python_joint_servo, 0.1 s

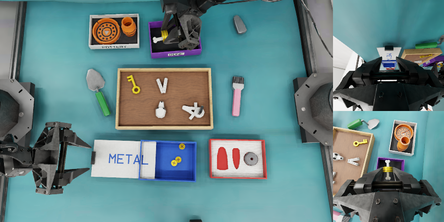R joints -37 25 15 57 34 -90, 219 -5 55, -12 63 -76, 99 17 -2, 32. L joints -36 -17 58 34 28 120, -123 202 86, -4 -50 -87, 100 -6 -1, 47. Camera -128 -3 673, 20 0 -98, -2 -100 0
right.servo_j([-0.648, 0.434, 0.267, 0.995, 0.593, -1.570])
right.gripper.move(0.032)
left.servo_j([-0.635, -0.293, 1.004, 0.602, 0.481, 2.087])
left.gripper.move(0.047)

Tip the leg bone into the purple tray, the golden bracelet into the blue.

right.servo_j([-0.651, 0.450, 0.275, 1.039, 0.584, -1.615])
right.gripper.move(0.000)
